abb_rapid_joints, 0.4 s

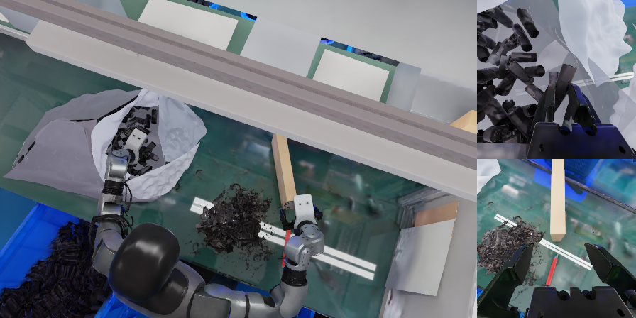R joints -38 -62 -6 -6 19 72 59, 323 -258 185, 54 32 -78, 49 -87 -1, 81. L joints -39 41 11 18 1 64 -41, 343 301 61, 57 -10 -82, -14 -99 2, 18. Camera 113 -166 1181, 28 13 -95, 39 -92 -1
T_ROB_R: MoveAbsJ [-38.1,-61.7,-6.4,-6.4,18.6,71.6,59.1], vmax, fine, tool0;
T_ROB_R: g_MoveTo 80.5;
T_ROB_L: MoveAbsJ [-38.8,41.2,11.2,18.0,0.9,63.5,-41.2], vmax, fine, tool0;
T_ROB_L: g_MoveTo 18.1;

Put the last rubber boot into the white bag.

T_ROB_R: g_MoveTo 81.8;
T_ROB_L: MoveAbsJ [-38.2,41.4,11.5,18.0,1.0,63.4,-41.0], vmax, fine, tool0;
T_ROB_L: g_MoveTo 3.5;
